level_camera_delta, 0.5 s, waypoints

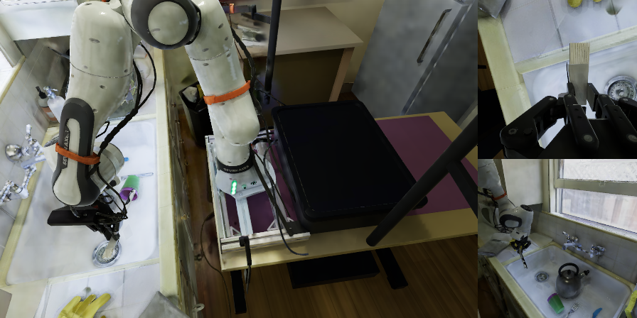R -394 797 371, 15 94 -29, -98 18 7, 23. Camera 1058, 0 76 65, 100 0 0

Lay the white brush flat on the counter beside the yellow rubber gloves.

R537526368501486526477
